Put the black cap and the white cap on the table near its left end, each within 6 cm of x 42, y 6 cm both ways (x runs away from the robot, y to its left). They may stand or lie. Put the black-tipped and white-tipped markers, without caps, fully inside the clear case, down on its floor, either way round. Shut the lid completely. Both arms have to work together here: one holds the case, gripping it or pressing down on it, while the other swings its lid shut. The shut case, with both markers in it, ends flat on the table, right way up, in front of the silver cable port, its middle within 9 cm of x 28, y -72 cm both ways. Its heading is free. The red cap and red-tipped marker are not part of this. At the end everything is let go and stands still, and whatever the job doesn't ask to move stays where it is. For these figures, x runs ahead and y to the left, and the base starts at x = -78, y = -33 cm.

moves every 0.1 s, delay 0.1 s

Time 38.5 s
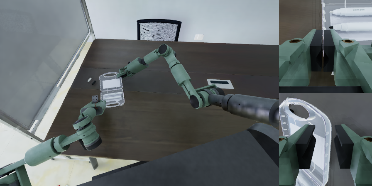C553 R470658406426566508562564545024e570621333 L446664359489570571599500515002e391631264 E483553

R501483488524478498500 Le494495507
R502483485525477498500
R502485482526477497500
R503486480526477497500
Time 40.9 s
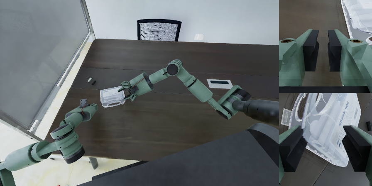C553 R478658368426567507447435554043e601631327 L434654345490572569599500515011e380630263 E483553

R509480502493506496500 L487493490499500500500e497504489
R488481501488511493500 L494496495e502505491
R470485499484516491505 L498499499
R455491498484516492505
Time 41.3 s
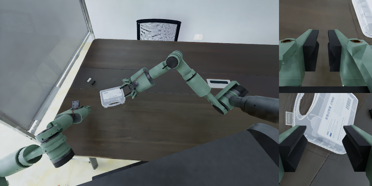C553 R475652368434575507453452574043e591627332 L430652342489573568599500515011e378631260 E483553

R448500496483515492500
R446502495482516491500
R444501495483516491500
R448501496484515492500 Le506504494
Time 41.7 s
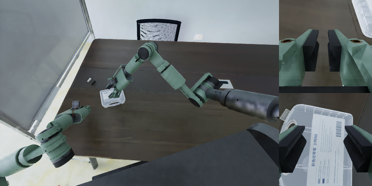C553 R453654367446584500470480593046e562616335 L430652342489573568599500515011e379631259 E483553

R450501495484514492500 Le507505493
R464501495488510494500
R476499497493506496500
R488499499497503498500
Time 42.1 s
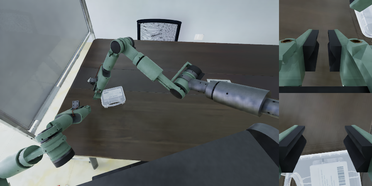C553 R437655364453588492484501599046e543604336 L430652342490573568599500515011e380632258 E483553

R497499499
hold
hold
hold
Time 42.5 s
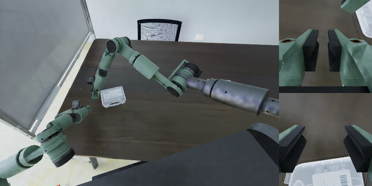C553 R436654364454588492485501599046e541601336 L431652342490573568599500515011e380632258 E483553

hold
R502503500500497500500
R503506499500493500500
R504512498500491500500
R505517498500490500500
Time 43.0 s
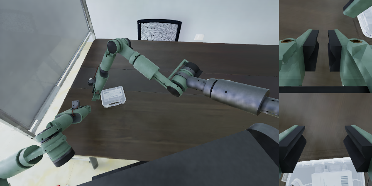C553 R437657363454588488476501597046e541601336 L431652342490573568599500515011e380632258 E483553

R504520499500494500500
R502521500
R507514502
R511505503
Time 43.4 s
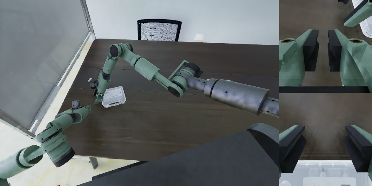C553 R439665363455588486471501596046e543603336 L431652342490573568599500515011e380632258 E483553

R514502506500502499500
R516501507500504498500
R525501511501508495500
R533501516502511492500
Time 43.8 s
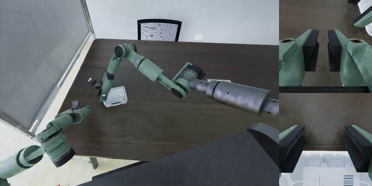C553 R446665367457590489478501597046e547606337 L431652342490573568599500515011e380632258 E483553

R541501517502511490500
R547501516502511489500
R550501513501510490500
R550501510501509490500e515510500
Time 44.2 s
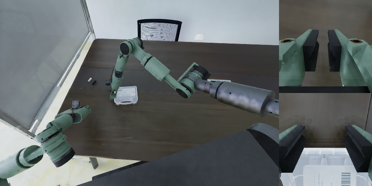C553 R466665373470595497495502600046e554610339 L431652342490573568599500515011e380632258 E483553

R551502508501507491500e517511498
R550501505500506493500
R551500504500506496500
R551501502500505499500
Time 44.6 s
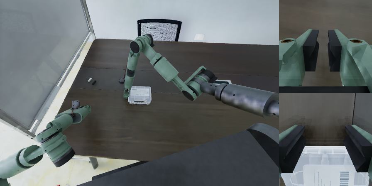C553 R488665376481598501505500600046e564615339 L431652342490573568599500515011e380632258 E483553

R551501500500504500500
R551501499500503500500
R550500499500502500500
R552501498500503499500
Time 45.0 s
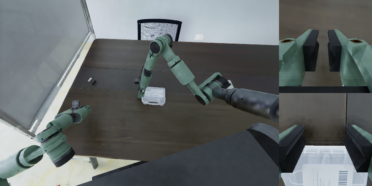C553 R509665375480598501509500600046e581622337 L431652342490573568599500515011e380632258 E483553

R551501496
R551501496500501500500
R551500496
R551501495
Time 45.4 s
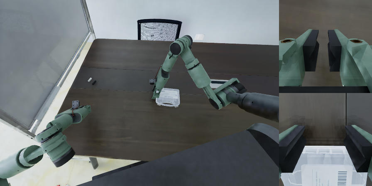C553 R531666373481598502512500599046e598626334 L431652342490573568599500515011e380632258 E483553

R551501495
R551500494
R551500494
R551500493
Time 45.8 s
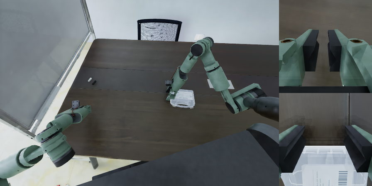C553 R555666371480598502512500599046e619627328 L431652342490573568599500515011e380632258 E483553

R551500493499499500500
R552501493499498500500
R551501494500498500500
R551500494500498499500e539492478
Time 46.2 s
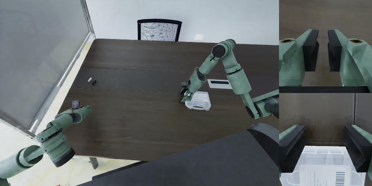C553 R574666368480598501509501600046e635625321 L431652342490573568599500515011e380632258 E483553

R546500494500498499500
R540500495500497500500
R529500496
R520500497
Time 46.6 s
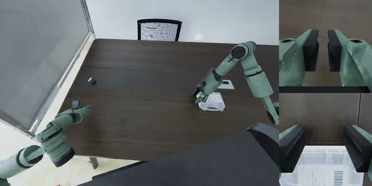C553 R591665366481598500505501600046e647621314 L431652342490573568599500515011e380632258 E483553

R510500499
R503500499
hold
hold
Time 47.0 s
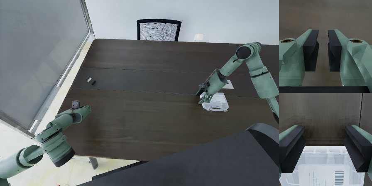C553 R593666366480598500505501600046e650620313 L431652342490573568599500515011e380632258 E483553

R494498500
R489497501
R492484501
R497472500
R499466501
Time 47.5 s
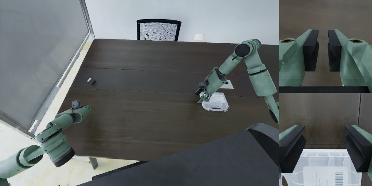C553 R591660365481598499505502600046e648619317 L431652342490573568599500515011e380632258 E483553

R499464501
R500472501
R500481501
R500491501
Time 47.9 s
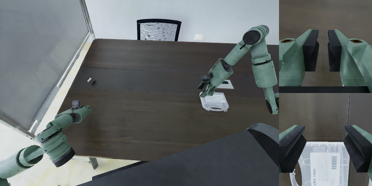C553 R591648365481598500505502600046e646617324 L431652342490573568599500515011e380632258 E483553

R499498501
R500499500
hold
hold
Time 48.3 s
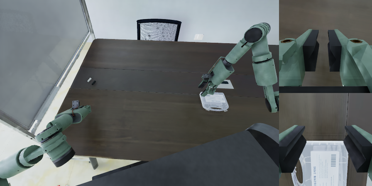C553 R591647366480598500505501600046e646616325 L431652342490573568599500515011e380632258 E483553

hold
hold
hold
hold
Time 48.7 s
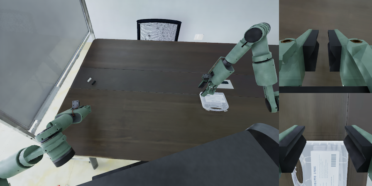C553 R591647366480598500505501600046e646616325 L431652342490573568599500515011e380632258 E483553

hold
hold
hold
hold
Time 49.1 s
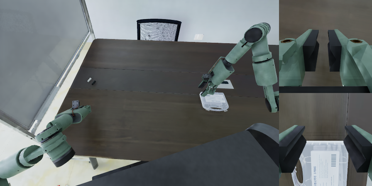C553 R591647366480598500505501600046e646616325 L431652342490573568599500515011e380632258 E483553

hold
